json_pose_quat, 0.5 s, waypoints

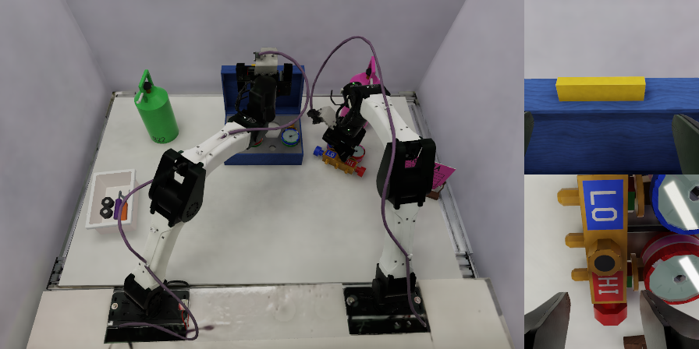R 431 -259 82, 8 17 -98, 85 -53 -2, 46. L 591 -4 259, 100 -3 1, -3 -100 0, 92. Camera -173 20 939, 52 -1 -85, -2 -100 0
{"right": {"position": [0.431, -0.259, 0.082], "rotation": [0.054, -0.871, -0.481, -0.078], "gripper": 0.046}, "left": {"position": [0.591, -0.004, 0.259], "rotation": [0.009, 0.703, -0.010, 0.711], "gripper": 0.092}}

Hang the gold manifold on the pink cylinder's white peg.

{"right": {"position": [0.434, -0.258, 0.086], "rotation": [0.050, -0.870, -0.482, -0.089], "gripper": 0.047}, "left": {"position": [0.591, -0.004, 0.258], "rotation": [0.009, 0.704, -0.009, 0.710]}}
